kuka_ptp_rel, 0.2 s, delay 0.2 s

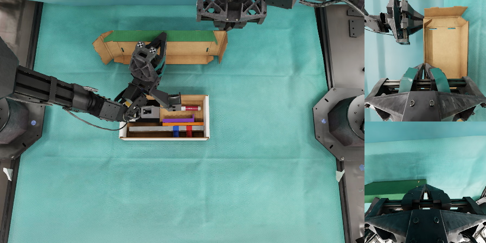R joints -29 15 5 -5 68 63, 228 -108 114, 10 0 -99, -2 -100 0, 0. L joints 1 26 35 114 76 -65, 186 44 124, 89 -46 -2, -2 -1 -100, 2. Camera -130 9 684, 20 -2 -98, 1 -100 2

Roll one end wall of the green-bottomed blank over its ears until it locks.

R: PTP_REL {A1 0.07, A2 -0.23, A3 0.27, A4 -0.22, A5 -0.17, A6 -0.04}
L: GRIP(0.0)
